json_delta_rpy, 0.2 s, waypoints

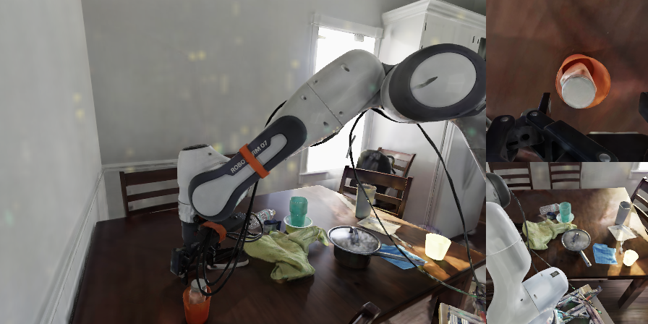R -200 624 153, 0 -1 -100, -100 -4 0, 88. Camera -560 196 592, 76 60 -23, 62 -78 2

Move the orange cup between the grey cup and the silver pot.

{"arm": {"position": {"x": 1.3, "y": 1.2, "z": -1.4}, "rotation": {"roll": 0.0, "pitch": -0.1, "yaw": -0.1}}}
